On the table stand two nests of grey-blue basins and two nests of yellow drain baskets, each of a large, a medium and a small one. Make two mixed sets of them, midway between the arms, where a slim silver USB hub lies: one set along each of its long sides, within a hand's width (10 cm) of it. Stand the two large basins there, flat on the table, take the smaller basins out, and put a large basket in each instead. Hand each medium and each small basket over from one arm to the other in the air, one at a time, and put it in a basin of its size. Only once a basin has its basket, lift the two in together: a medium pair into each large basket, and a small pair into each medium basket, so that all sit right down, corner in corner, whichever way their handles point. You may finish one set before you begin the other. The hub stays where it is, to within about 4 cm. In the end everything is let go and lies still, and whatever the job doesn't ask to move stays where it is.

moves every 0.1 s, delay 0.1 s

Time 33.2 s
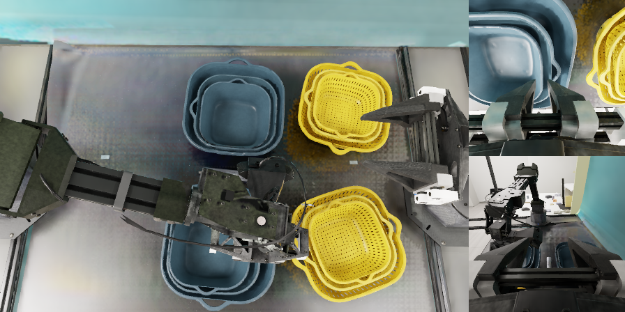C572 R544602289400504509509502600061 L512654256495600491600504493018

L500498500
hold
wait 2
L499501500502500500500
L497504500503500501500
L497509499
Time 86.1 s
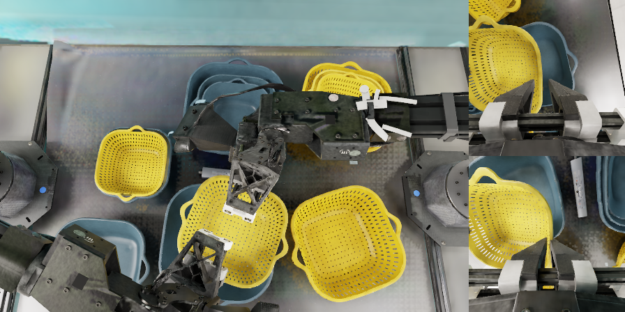C572 R510639278495598479537521591002 L496635242529595512465522409022

L502509505
L502505506
L502503505
L502502504
L501501505
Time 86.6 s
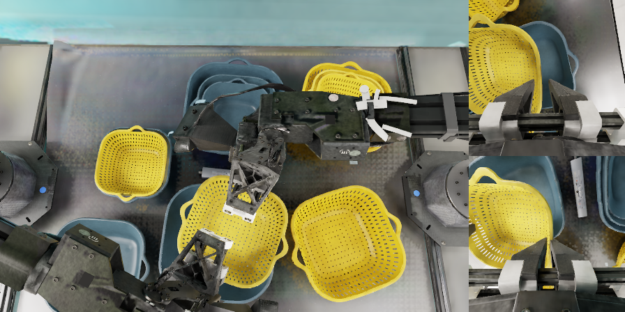C572 R510639278495598479537521591002 L496637242529595512465522409022

L501501505
L502501504
L501499503
hold
hold
hold
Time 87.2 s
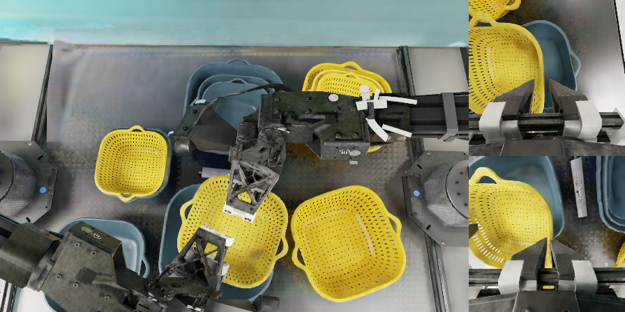C572 R510639278495598479537521591002 L497638243529595512465522409022

L500499500500500500478
L501499500500500500478
L501499500500500500491
hold
hold
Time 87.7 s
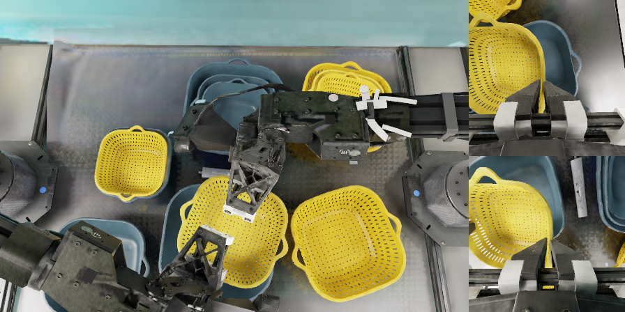C572 R510639278495598479537521591002 L497638244529595513466523409002

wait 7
R500500501501500500519
R500500500500500500519
R500500500500500500513
R500499499
hold
hold
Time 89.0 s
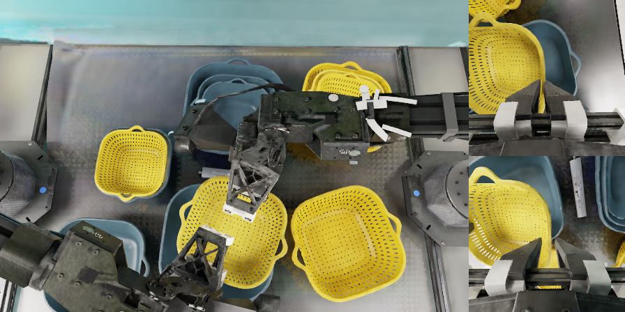C572 R510639278495598480537520591020 L497638243528595513466522409002

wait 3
R501493501
R501485503
R503476505
R504469507500499500500
R515476508500495501500 L496497499
R524484508500491502500 L492496498499499500499
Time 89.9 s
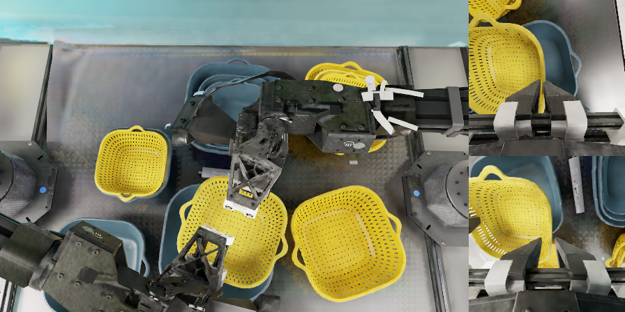C572 R512632279497598479535520591020 L497638244528595513466522409002

R531494507500488502500 L478495494500497500499
R534501506500488501500 L464495491500495501499
R530503505500490501500 L461497489500496501499
R529504504499490500500 L460500490500496501499
R530506504499489500500 L458503492501495501499
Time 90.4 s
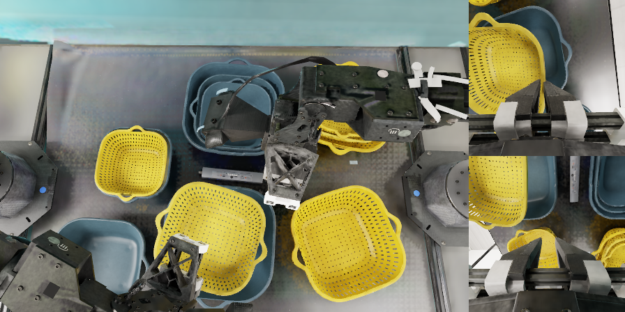C572 R523632282499598479519521596020 L487636240528595513471521407002

R530507504499490500500 L458503492501495501499
R530509504500490500500 L456504491501496501499
R531511504500489500500 L456505492501496501499
R530511503499489500500 L457506493501496502499
R530514503499489500500 L456506493502495502499
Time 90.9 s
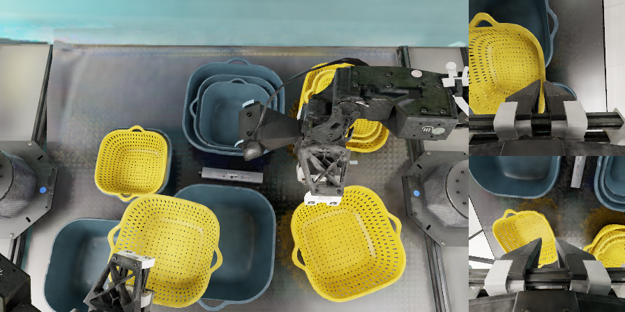C572 R535635283502597478502522597020 L471636235527595515479521404002

R530517502499488500500 L455507493502495502499
R528518500499489500500 L457507494502495501499
R525523499499489500500 L458509494502496501499
R522525498499489499500 L462509495502496501499
R519525497499490499500 L467508497502497502499
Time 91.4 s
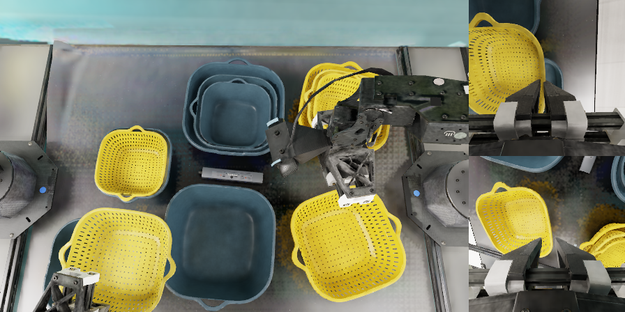C572 R545642283504597477484523596020 L454638230525595517488520403002

R514518498500493499500 L476507500502498502499
R510516497500494499500 L480508502502498502499
R508516497500494499500 L482509502502497501499
R507516497500494499500 L482509501502498501499
R507515496499495498500 L484508501502499502499
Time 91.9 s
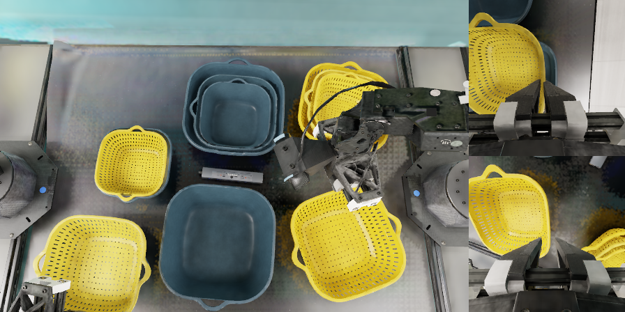C572 R549648283505597478475523594020 L446639228524595517492520402002

R507514495499495498500 L486507502503499502499
R506512496499496498500 L489507504503499502499
R506513495499497497500 L490508504
R506514495499499497500 L491509505
R506514495 L490510504502499501499
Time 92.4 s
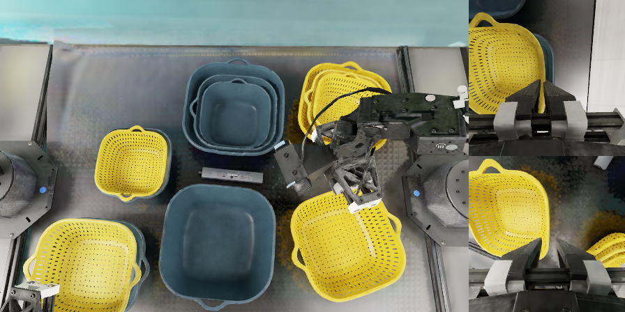C572 R549651283506597478471523593020 L442640227524595518493520402002

R506512495 L492509504
R505509496 L493507504
R505508496 L495506505
R505507496 L496506505
R506507497 L496506506
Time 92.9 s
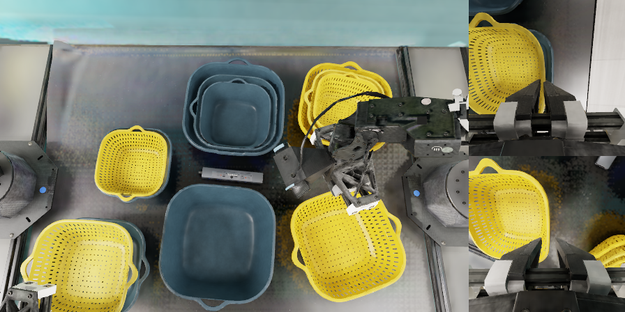C572 R549653282506597478471523593020 L441641226524595518494520402002

R506507497 L495506506
R504505498 L497504504
R502503498 L498502502
R501501499
hold
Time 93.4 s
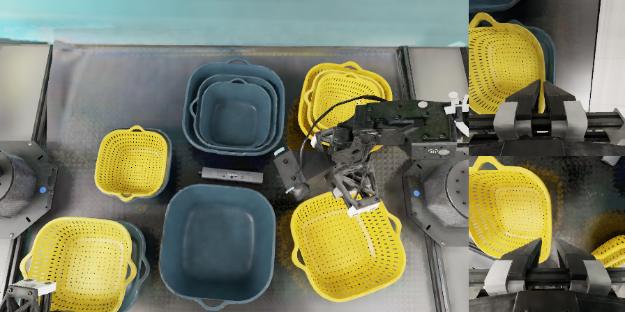C572 R551654281508597477471524593020 L440643228523595520493522403002

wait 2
R501502500 L499509500
R501505499500499500500 L499517500
R501511498 L499525500
R500513497 L499528501502501501499
R501514496 L499526501
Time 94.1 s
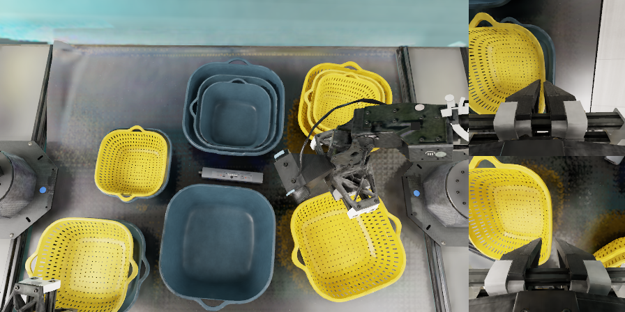C572 R551657281509597477470524592020 L440648228523595519494521403002

R500508498 L499517501
R500509498 L499514501
R500510498 L500513501
R501511498 L499513501
R501510497 L500511501
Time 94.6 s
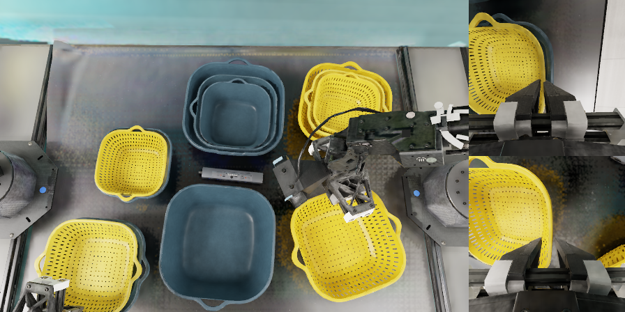C572 R551661280509597477470524592020 L439654228523595520493522403002

R501509498 L500511501
R500506498 L500508501
R500503499 L500509501
R500501500 L499510501
L499510501
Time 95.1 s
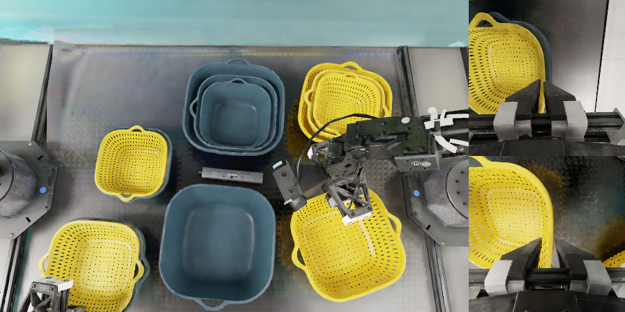C572 R552664279508597477470524592020 L439657228523595520493522403002

L499507502
L500504501
L500504501
L499504502
L500503501
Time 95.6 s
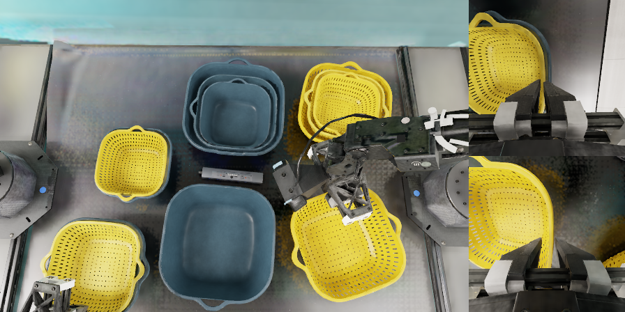C572 R552664279508597477470524592020 L439659228523595520493522403002

L500502501
hold
hold
R499500500501500500480 L500500502500500500514
R499500500500500500480 L500500503500500500513
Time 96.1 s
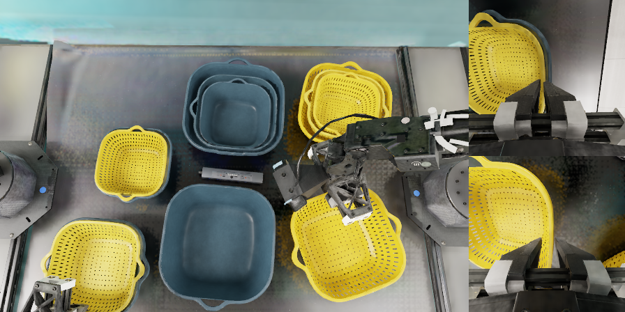C572 R552664279508597477470524592014 L439659228523595521493523403004

R500500500500500500493 L500500503500500500509
L501499503
L500494500
L499489499
R500488500 L497482497
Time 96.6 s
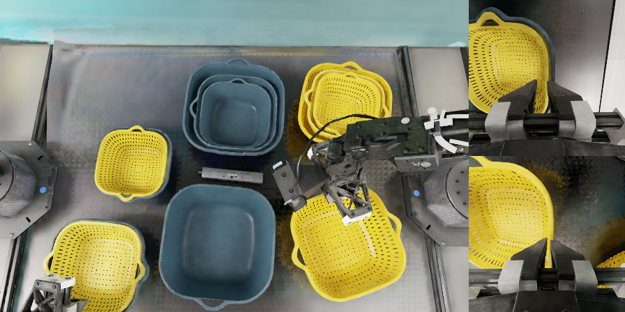C572 R552664279508597478470524592002 L439659229522595522493524403014

R500476500 L497476494
R498471501 L498478492
R495474501 L500483493
R495479501 L501487494
R495482501 L502489494
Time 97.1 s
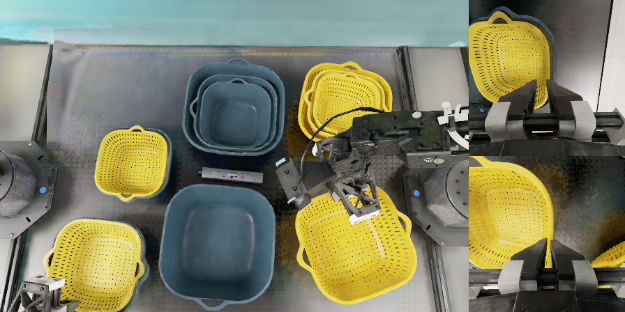C572 R553658279511597477470525592002 L437654229522595523493525403014

R496484501 L502490494497501499500
R496485501 L501490494497501499500
R495485501 L501490495
R495485501 L501490495
R495487501501500503499 L502491494
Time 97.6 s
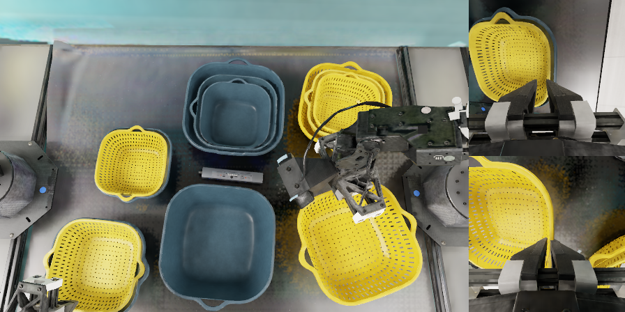C572 R553653279511597477470525592002 L437652229522595522493524403014

R496490501 L502492494
R496493501 L502493495
R495493500 L501494495
R496494500 L501494495
R496494500 L501494495
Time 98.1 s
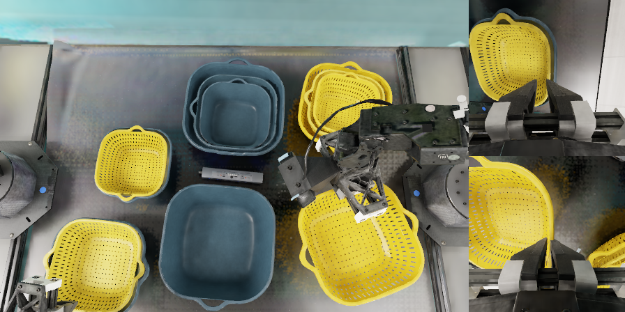C572 R553652279510597477470525592002 L437652229522595522493524403014

R497495500 L501495496
R498497500 L501497497
R498498500 L500498498
hold
hold
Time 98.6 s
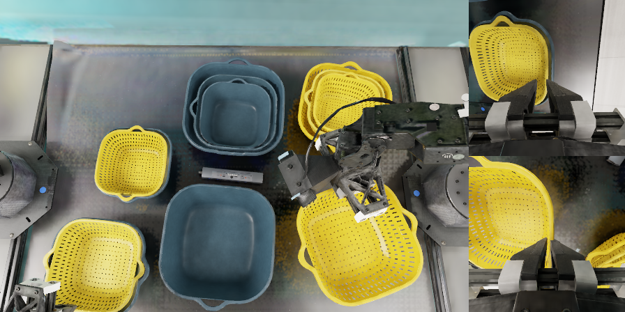C572 R552650279509597478470524592002 L438650227523595520493523403014

hold
R497490500500503500499 L501499498501500500514
R494480500500505500499 L502497496502500499514
R481475500500507500499 L501498494503500499508
R471476500500508500499 L501500494504500500500
R474484500499506499499 L502501495504499500500
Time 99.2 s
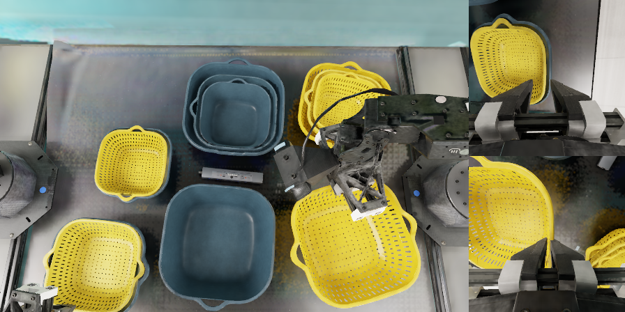C572 R547644279506597478476523594002 L438649226523595522492524403028

R471491499499506499499 L502501496503499500500
R465494499499508499499 L502501496503499499500
R468496499499507499499 L502502496503499499500
R466498499499507499499 L502504497
R463500500500508499499 L501505499
